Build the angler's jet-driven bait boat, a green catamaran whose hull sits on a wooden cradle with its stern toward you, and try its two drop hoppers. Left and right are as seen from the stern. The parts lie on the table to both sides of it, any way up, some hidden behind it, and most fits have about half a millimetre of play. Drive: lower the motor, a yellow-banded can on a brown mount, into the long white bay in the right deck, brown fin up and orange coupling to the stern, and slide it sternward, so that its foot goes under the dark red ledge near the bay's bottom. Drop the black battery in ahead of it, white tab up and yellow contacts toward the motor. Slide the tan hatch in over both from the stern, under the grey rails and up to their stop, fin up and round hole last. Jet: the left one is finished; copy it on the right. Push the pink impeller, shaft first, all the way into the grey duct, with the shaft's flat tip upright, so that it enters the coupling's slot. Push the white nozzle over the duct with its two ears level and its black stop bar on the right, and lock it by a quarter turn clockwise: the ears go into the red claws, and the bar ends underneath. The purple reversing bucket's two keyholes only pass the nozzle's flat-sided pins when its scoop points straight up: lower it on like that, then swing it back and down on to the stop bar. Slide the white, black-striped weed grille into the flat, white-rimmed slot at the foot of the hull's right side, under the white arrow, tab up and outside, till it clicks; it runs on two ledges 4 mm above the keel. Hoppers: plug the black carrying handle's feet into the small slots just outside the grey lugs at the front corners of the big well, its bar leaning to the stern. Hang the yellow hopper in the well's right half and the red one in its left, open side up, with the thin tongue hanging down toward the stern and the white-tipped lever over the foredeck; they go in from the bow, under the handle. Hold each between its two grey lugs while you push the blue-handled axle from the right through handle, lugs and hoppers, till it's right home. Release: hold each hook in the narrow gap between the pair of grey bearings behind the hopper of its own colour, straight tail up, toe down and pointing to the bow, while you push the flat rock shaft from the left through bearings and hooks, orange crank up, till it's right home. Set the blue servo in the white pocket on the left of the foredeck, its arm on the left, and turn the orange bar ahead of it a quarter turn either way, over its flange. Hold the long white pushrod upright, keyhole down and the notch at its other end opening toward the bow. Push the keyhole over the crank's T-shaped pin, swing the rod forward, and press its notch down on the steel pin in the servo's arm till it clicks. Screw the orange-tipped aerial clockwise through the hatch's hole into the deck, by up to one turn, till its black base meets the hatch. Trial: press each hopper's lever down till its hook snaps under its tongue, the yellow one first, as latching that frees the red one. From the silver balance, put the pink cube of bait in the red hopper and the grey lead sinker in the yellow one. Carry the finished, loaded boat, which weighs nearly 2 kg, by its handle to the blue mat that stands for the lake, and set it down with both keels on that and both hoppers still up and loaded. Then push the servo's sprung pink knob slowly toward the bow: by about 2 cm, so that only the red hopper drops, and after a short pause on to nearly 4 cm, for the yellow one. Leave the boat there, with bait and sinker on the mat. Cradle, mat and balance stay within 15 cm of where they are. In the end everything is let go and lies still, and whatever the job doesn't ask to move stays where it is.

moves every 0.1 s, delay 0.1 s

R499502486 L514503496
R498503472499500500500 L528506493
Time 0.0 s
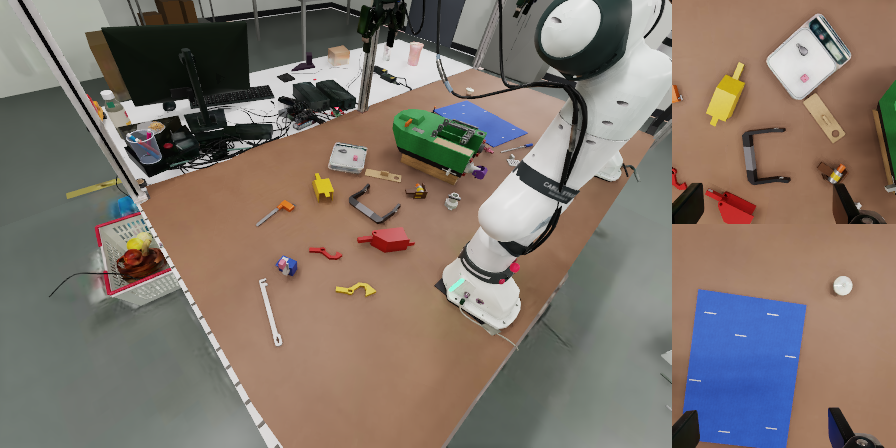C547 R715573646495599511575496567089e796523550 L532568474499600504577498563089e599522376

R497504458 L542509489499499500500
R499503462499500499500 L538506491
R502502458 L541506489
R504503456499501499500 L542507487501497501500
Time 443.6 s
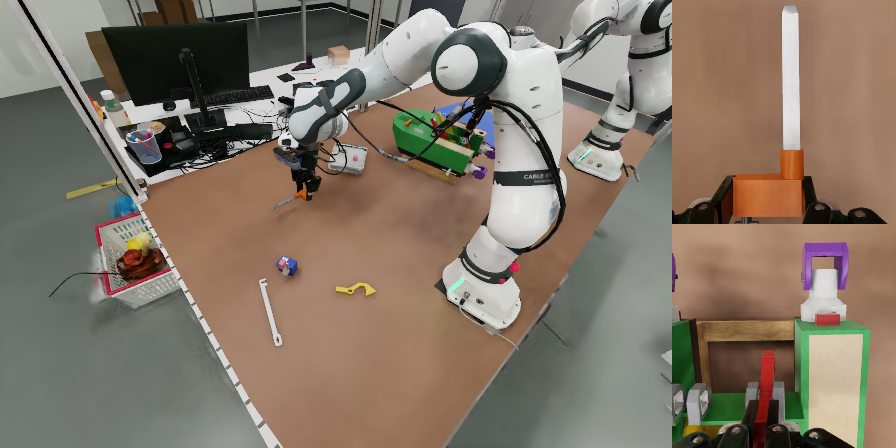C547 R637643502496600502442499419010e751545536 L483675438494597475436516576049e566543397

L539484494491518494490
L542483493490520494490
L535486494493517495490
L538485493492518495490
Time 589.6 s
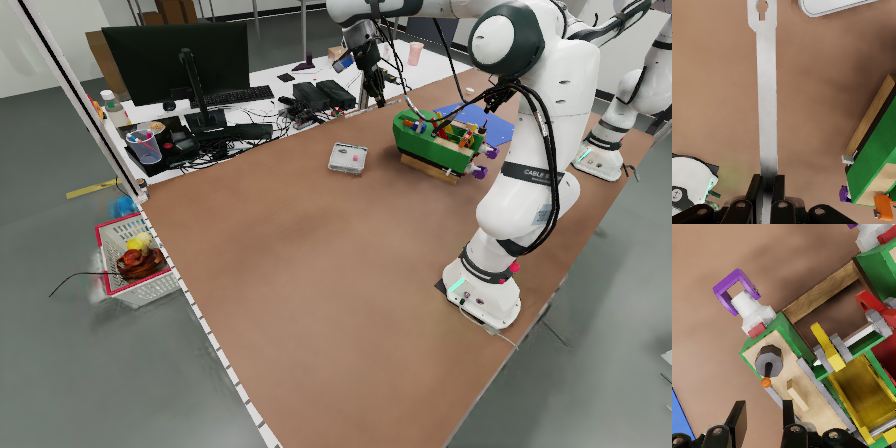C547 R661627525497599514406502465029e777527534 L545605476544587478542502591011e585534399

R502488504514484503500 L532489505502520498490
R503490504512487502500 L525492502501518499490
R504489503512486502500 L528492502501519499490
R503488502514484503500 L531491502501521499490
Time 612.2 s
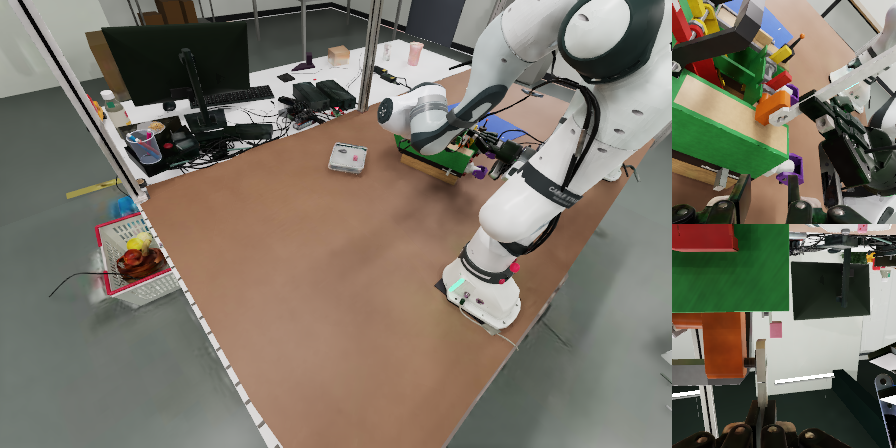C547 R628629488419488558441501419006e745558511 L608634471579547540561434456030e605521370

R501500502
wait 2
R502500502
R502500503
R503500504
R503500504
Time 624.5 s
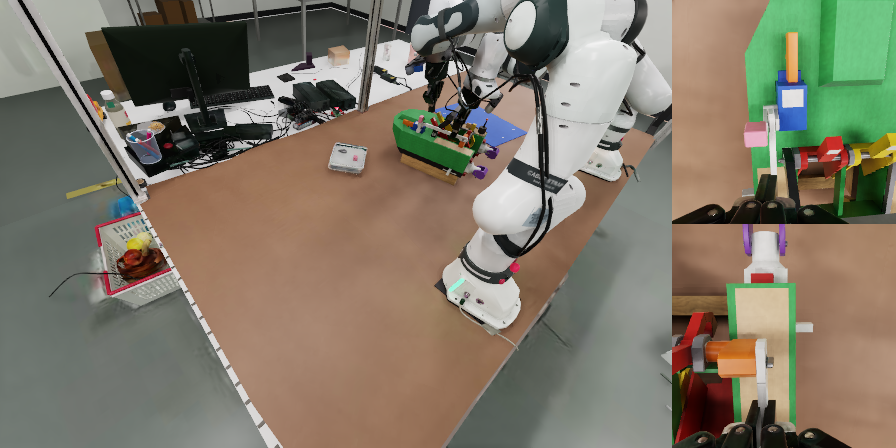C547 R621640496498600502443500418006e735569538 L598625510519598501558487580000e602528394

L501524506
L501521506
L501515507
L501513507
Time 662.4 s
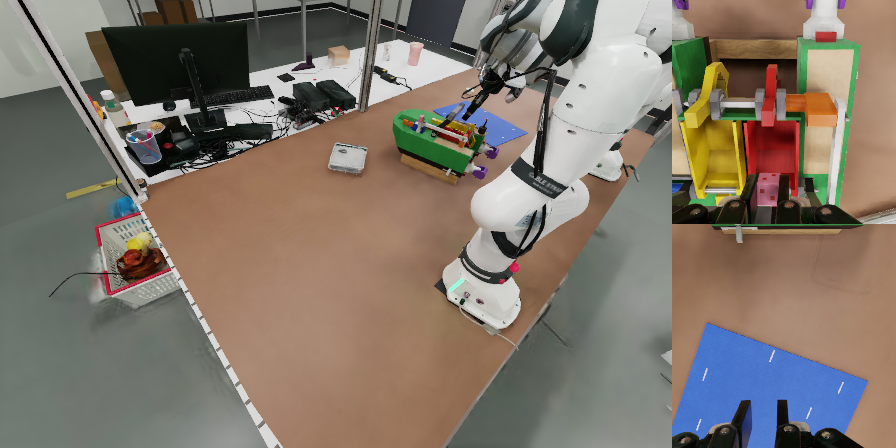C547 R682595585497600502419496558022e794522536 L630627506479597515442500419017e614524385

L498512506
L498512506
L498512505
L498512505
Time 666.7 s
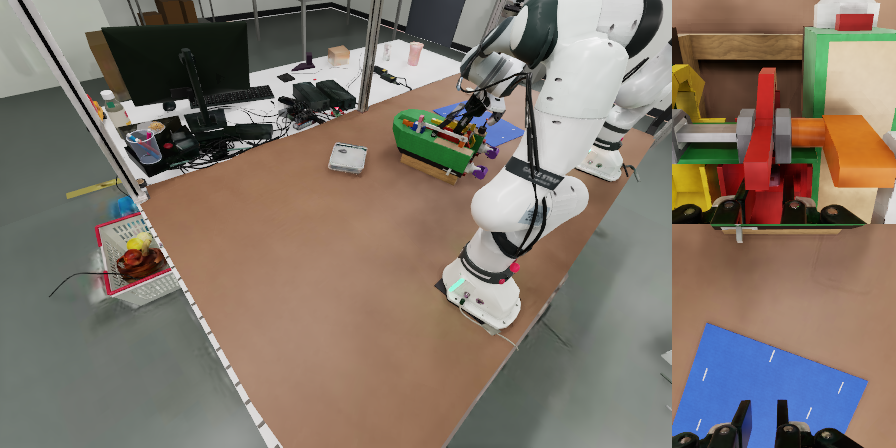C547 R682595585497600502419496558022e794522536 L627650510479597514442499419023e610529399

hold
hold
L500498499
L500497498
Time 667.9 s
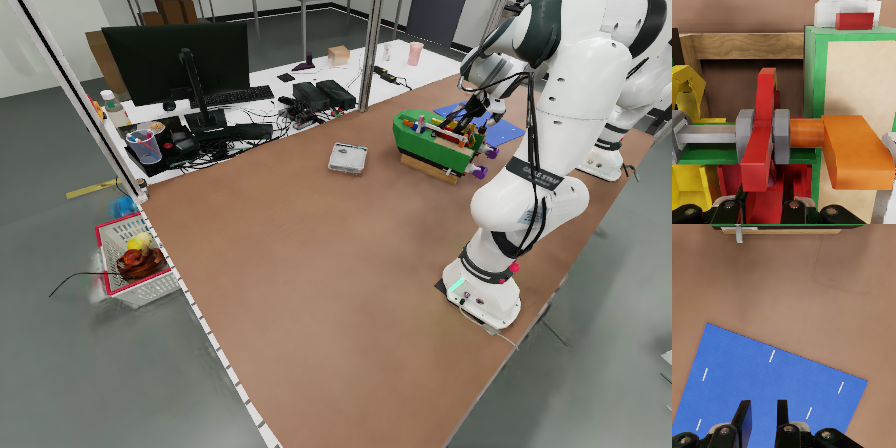C547 R682595585497600502419496558022e794522536 L627650510479597516441500419023e610529398

L501483498
L503474497
L504468496
L507457494
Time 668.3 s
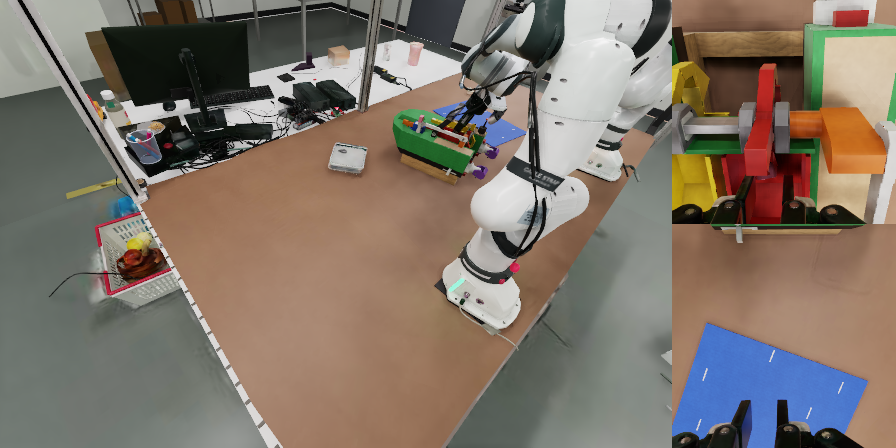C547 R682595585497600502419496558022e794522536 L627647510479596516441501420023e610528396

L508450491
L509443489
L509440488
L502443495497497499516
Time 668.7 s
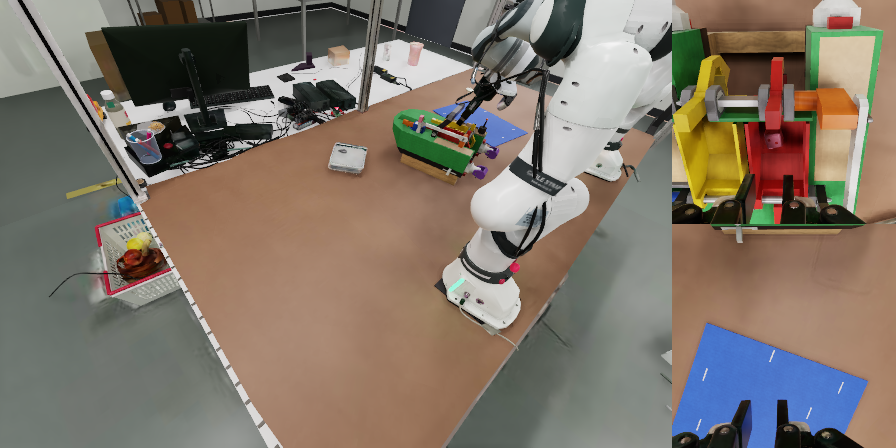C547 R682595585497600502419496558022e794522536 L629634510479596518441502420023e613525389

L494447503497495497516
L480465510496493496514
L466482514496492495505
L457495516495492495500
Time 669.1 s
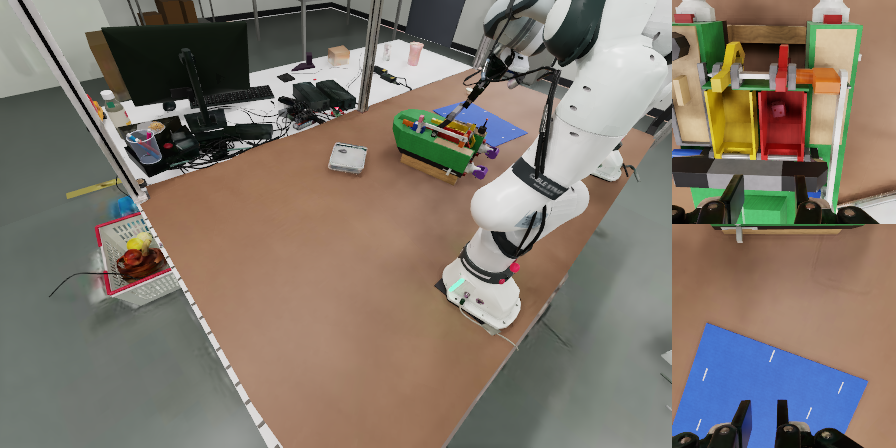C547 R682595585497600502419496558022e794522536 L627615510480596518444504417039e614523383

L454505515495492495500
L456510514495493494500
L458513514495493494500
L472511510495495495500
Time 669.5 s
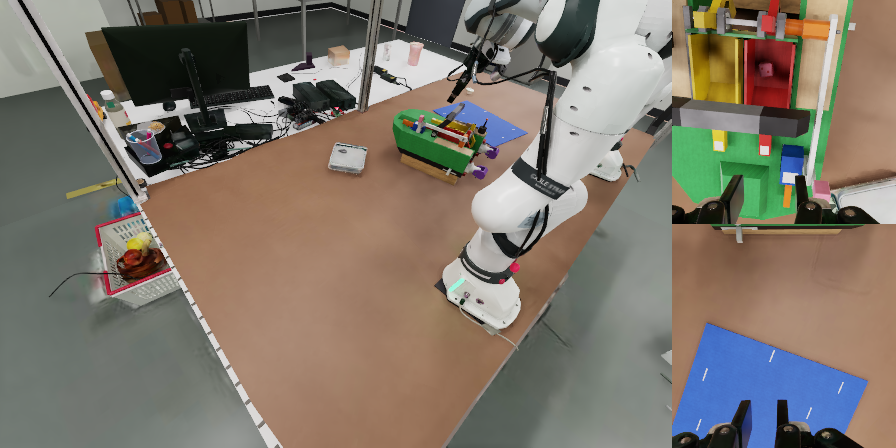C547 R682595585497600502419496558022e794522536 L612614514481597516450504413040e611524385

L472511511496496495500
L470512510496495495500
L463514511496495495500
L471512510497496496500
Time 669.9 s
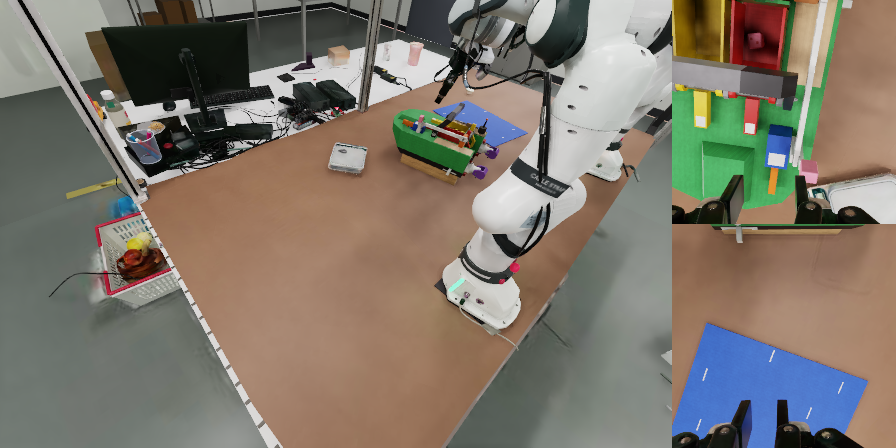C547 R682595585497600502419496558022e794522536 L601616516483598513454504411040e608525388

L470514510497496495500
L469515511497495495500
L463517512498495495500
L471515511498496495500
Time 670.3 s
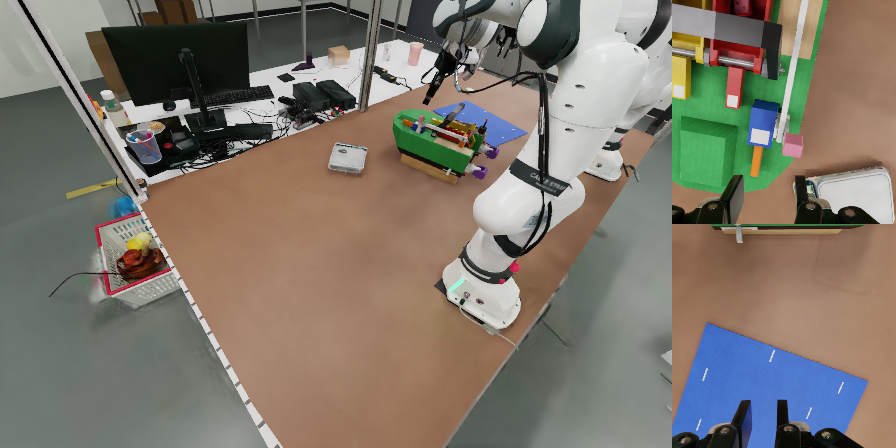C547 R682595585497600502419496558022e794522536 L591618516484598511458504409040e605526390

L469516511498496495500
L468517512498495495500
L462519513498495495500
L472516512499496495500
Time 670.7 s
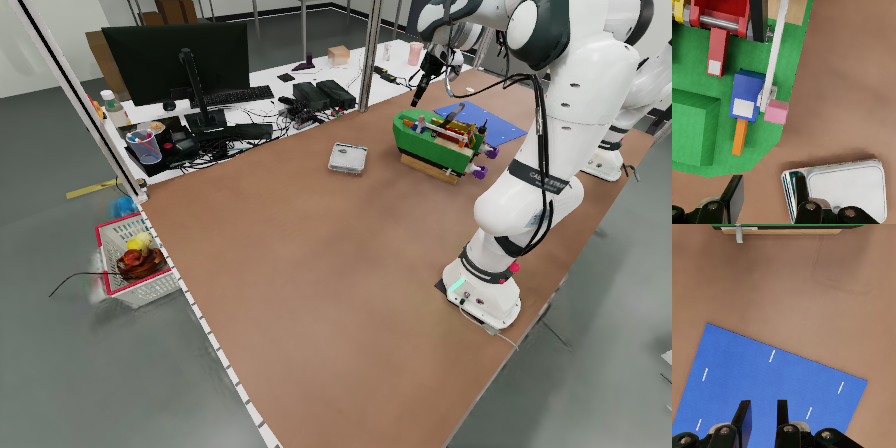C547 R682595585497600502419496558022e794522536 L581621517486599509462503408040e603527393

L469518512499496495500
L467519512499495495500
L462521512498495495500
L471518511499496495500
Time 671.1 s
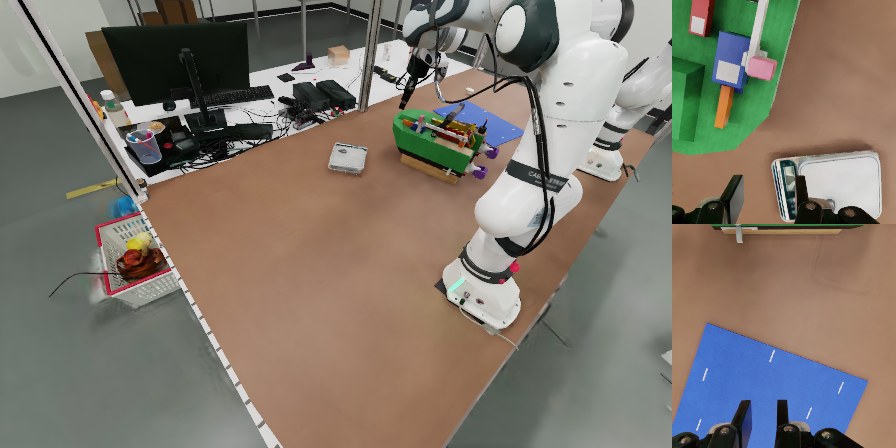C547 R682595585497600502419496558022e794522536 L569625518488599508466503406040e599529396

L469520511499496495500
L467521511499495495500
L461523511498495495500
L470519510499496496500
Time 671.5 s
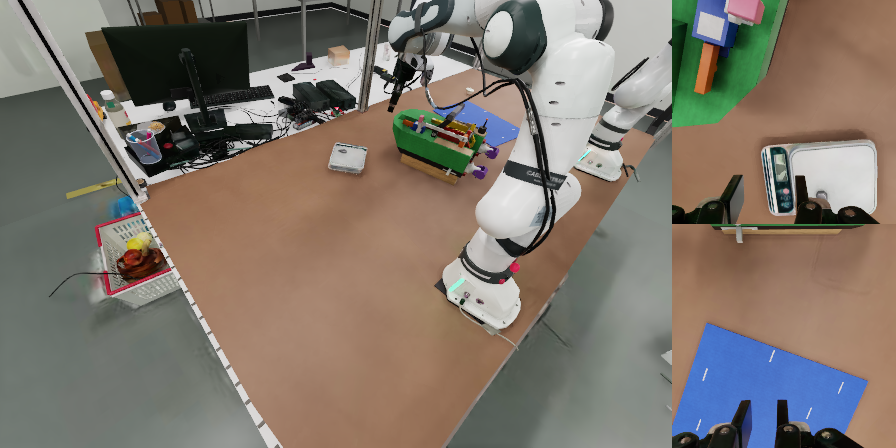C547 R682595585497600502419496558022e794522536 L559629519489599507470503405040e595532400

L469522510499496495500
L468523509499495495500
L462525509499494495500
L470521509499496495500
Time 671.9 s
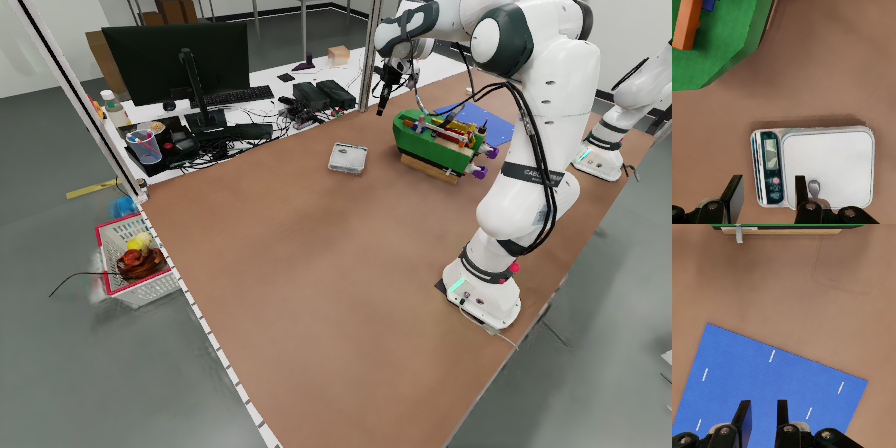C547 R682595585497600502419496558022e794522536 L549633519491599505474503403040e590535403

L469523508499495495500
L467525508498495495500
L462528507498494495500
L471524506498496495500
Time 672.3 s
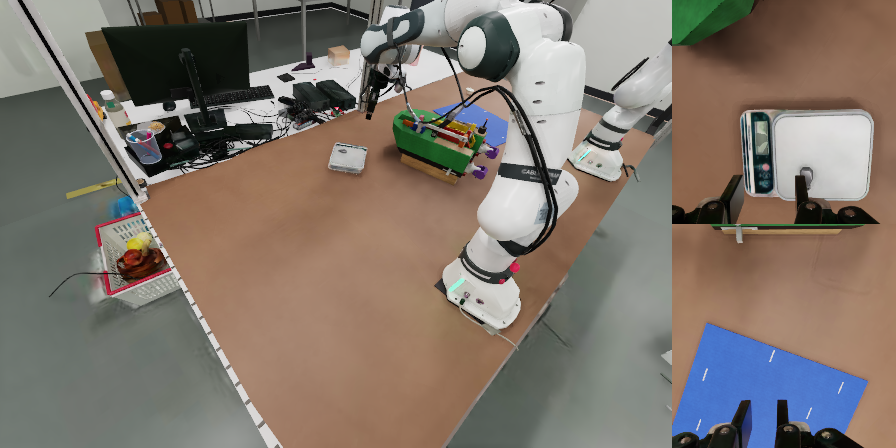C547 R682595585497600502419496558022e794522536 L539638519492600505479503402040e586538406

L471527504498495495500
L470529502498494494500
L468530501498494494500
L473526501498495495500
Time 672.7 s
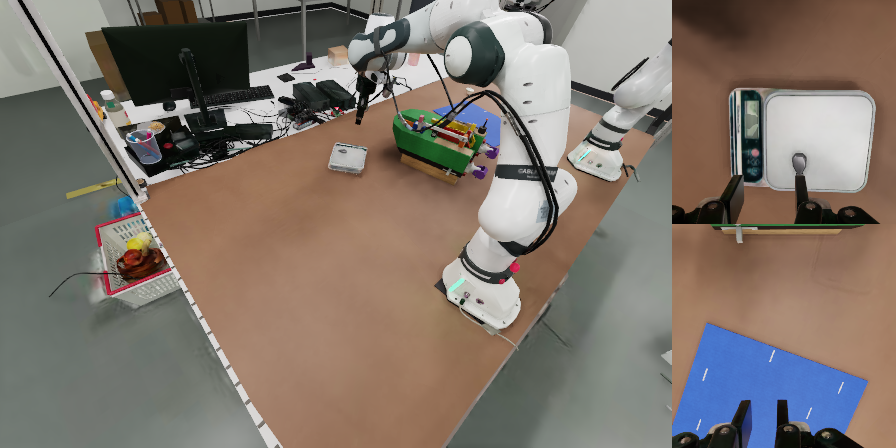C547 R682595585497600502419496558022e794522536 L530644519494600504483503401040e581543410

L479526499498495495500
L485525498498495495500
L489524497498495495500
L491522497498496495500
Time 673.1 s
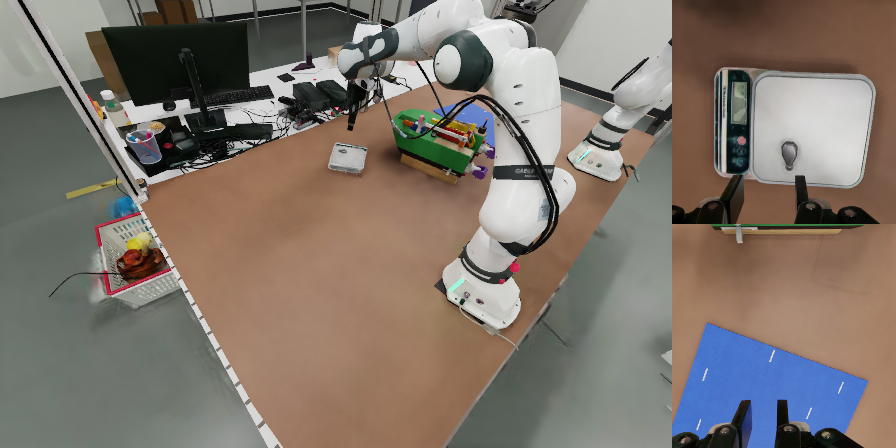C547 R682595585497600502419496558022e794522536 L523650517496600502487502401040e578546412

L492520498498496496500
L493518499499496496500
L494517499499496496500
L494516500499496496500
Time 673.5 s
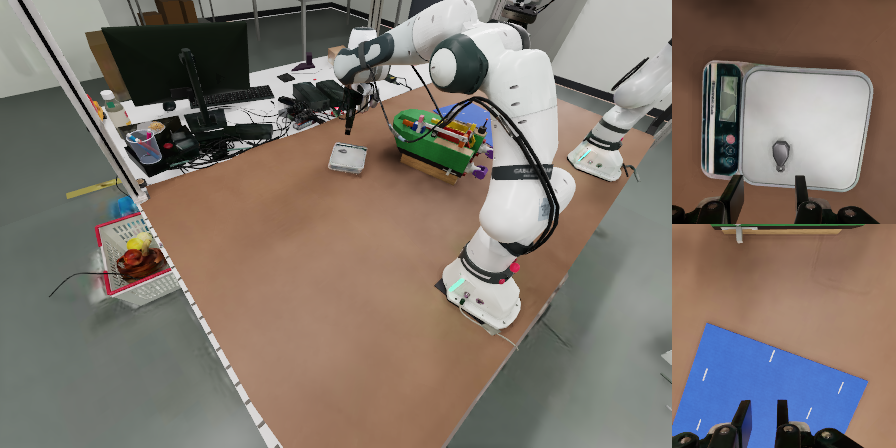C547 R682595585497600502419496558022e794522536 L521654516497600501489501401040e576548412

L494516500499496496500
L494516500499496497500
L496514501499497497500
L497511502500497497500
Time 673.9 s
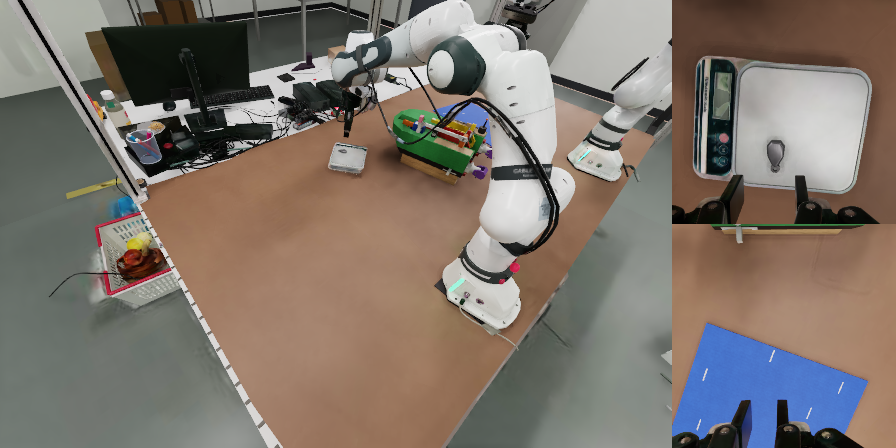C547 R682595585497600502419496558022e794522536 L519656515498600500490500400040e575549413

L498509503500497497500
L498509503500497497500
L498509503500497497500
L498509503500497497500
L498508502500498498500
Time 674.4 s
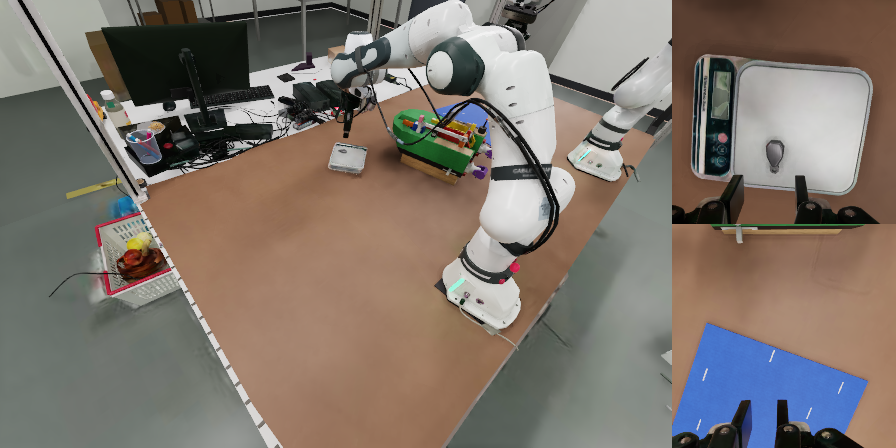C547 R682595585497600502419496558022e794522536 L519657515499600500491500400040e575550413

L499506502
L501503501
L502500501
L503498500
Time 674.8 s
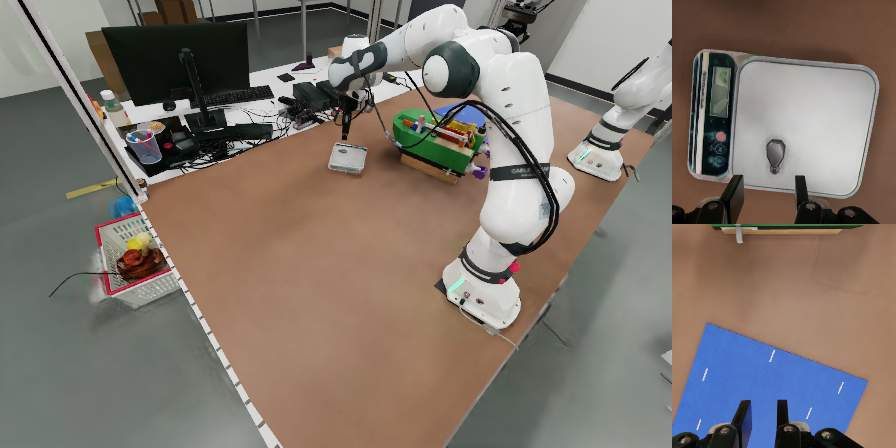C547 R682595585497600502419496558022e794522536 L518659515500600500492500400040e573551414

L503497499
L502498498
L501499497
L501499497
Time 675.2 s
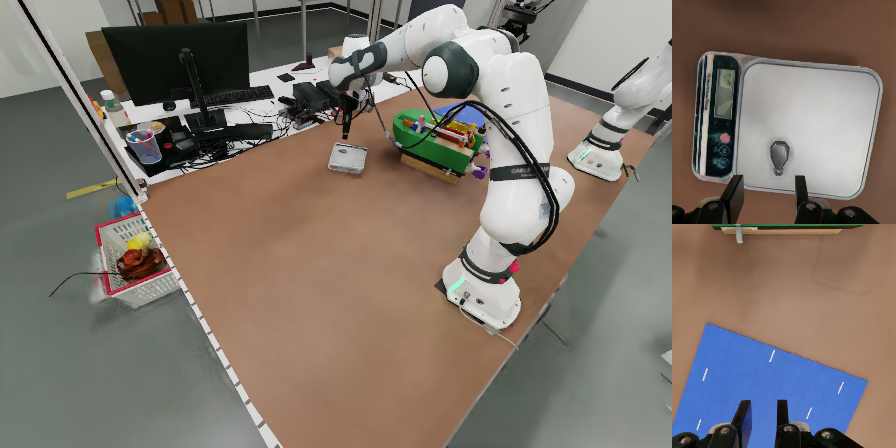C547 R682595585497600502419496558022e794522536 L519659516500600501492501400040e573552414

L501499497
L501499498
L501498498
L500498499
L500512498499502500500
L500524498499504500500
L499525498500504500500
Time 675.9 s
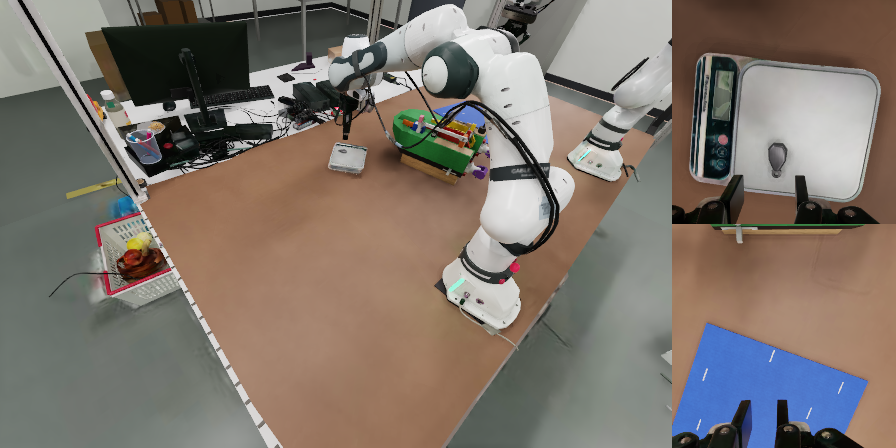C547 R682595585497600502419496558022e794522536 L519659515501600500493500400040e573552414

L498531499500505500500
L496532502501506501500
L495531503502506502500
L495525504502506502500
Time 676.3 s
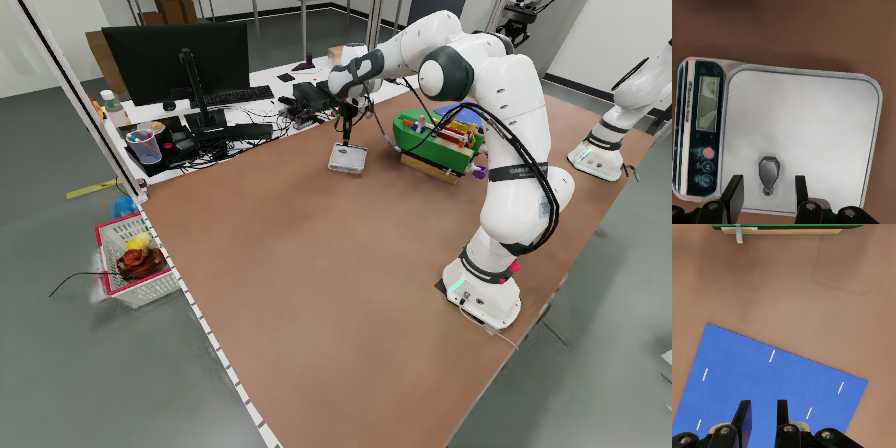C547 R682595585497600502419496558022e794522536 L520666514502600498492498400040e572554416

L496522504502505502500
L495518504502505502500
L495517504502505502500
L495516503502505502500
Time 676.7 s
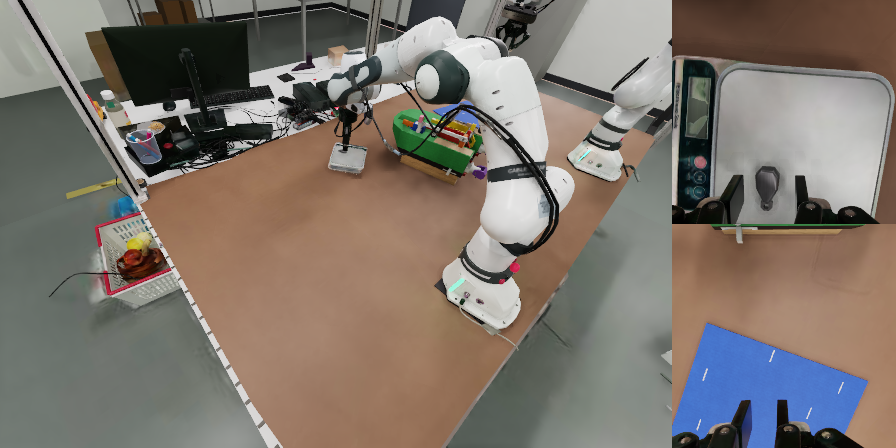C547 R682595585497600502419496558022e794522536 L520671514502600498491498400040e571556417

L495516503502505502500
L495516503502504502500
L495516503502504502500
L495514503502504502500
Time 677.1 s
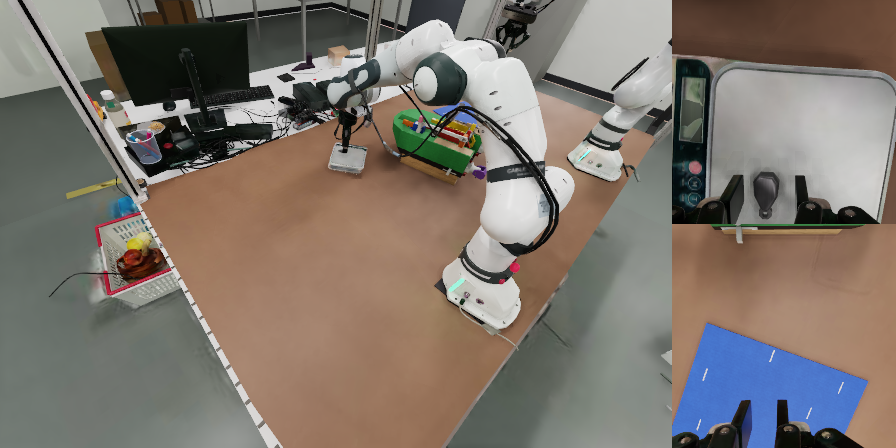C547 R682595585497600502419496558022e794522536 L520674514502600498490498401040e571557417

L495512503502504502500
L495509504502504502500
L495507504502504502500
L495506504502504502500
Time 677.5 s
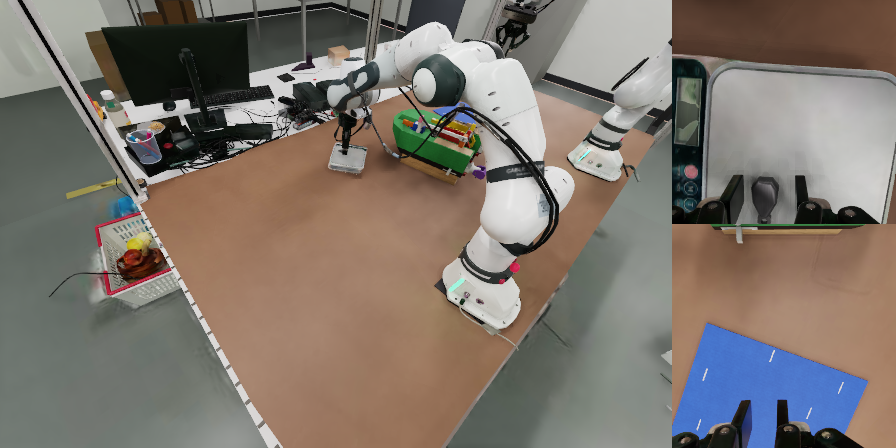C547 R682595585497600502419496558022e794522536 L520676514503600498490498401040e570558418

L495506504502504502500
L496506503502503502500
L497505501
L499503500
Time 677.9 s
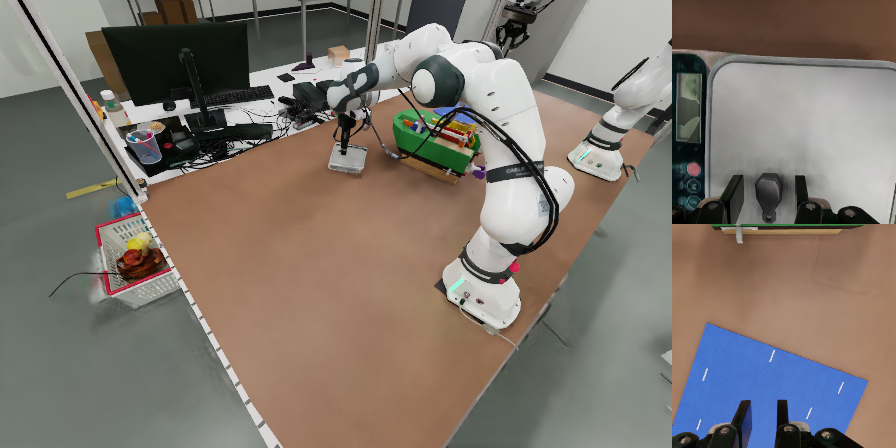C547 R682595585497600502419496558022e794522536 L519677515501600500487500401040e570559418

hold
hold
hold
L500500499500500500460
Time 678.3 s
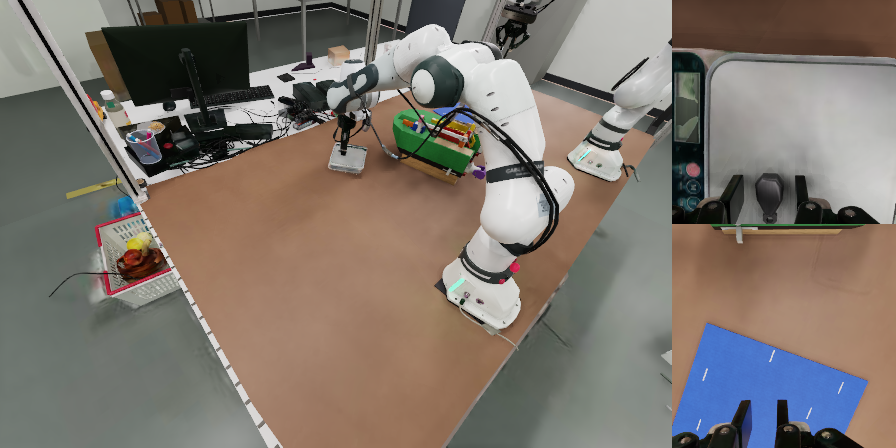C547 R682595585497600502419496558022e794522536 L519677515501600500487500401040e570559418

L500500499500500500460
L500486501500501500462
L501473501500501500473
L511458509500503501481
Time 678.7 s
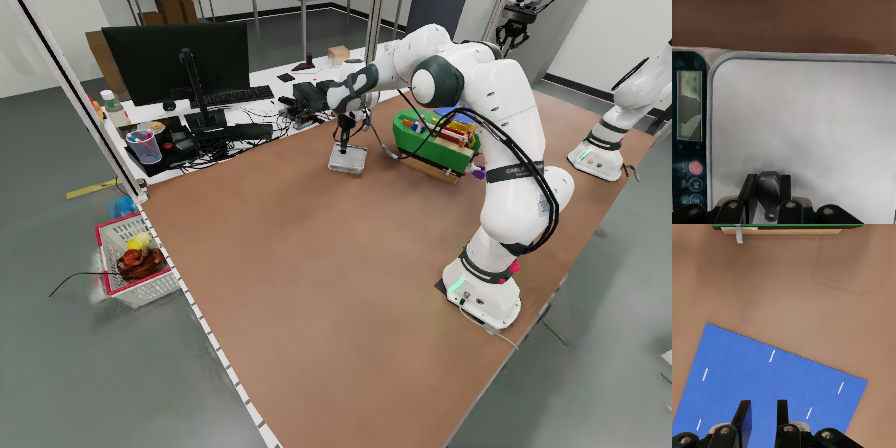C547 R682595585497600502419496558022e794522536 L518677515500600501486501401019e570558418

L522445517501505502481
L539440519500506502481
L551441516499507503490
L560446510498507503490
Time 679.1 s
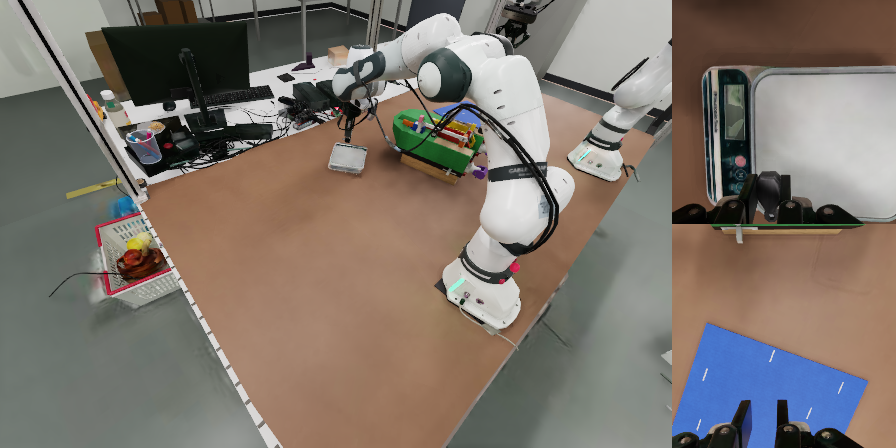C547 R682595585497600502419496558022e794522536 L524664522498600505480504402019e574554416

L564451504498505503490
L559458498498503503490
L552464493498502503490
L545468490498501503490
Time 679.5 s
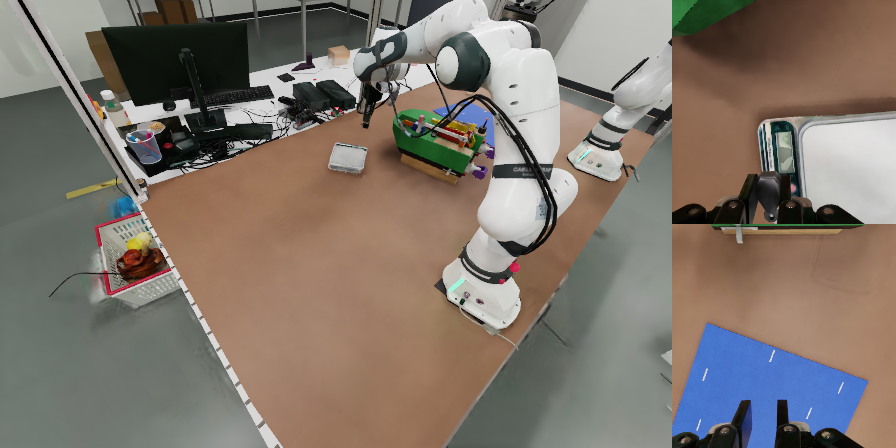C547 R682595585497600502419496558022e794522536 L542652528496600507471506404019e582547414

L529477489497499502490
L529478489497499502490
L532477490498499502490
L539474492498499503490
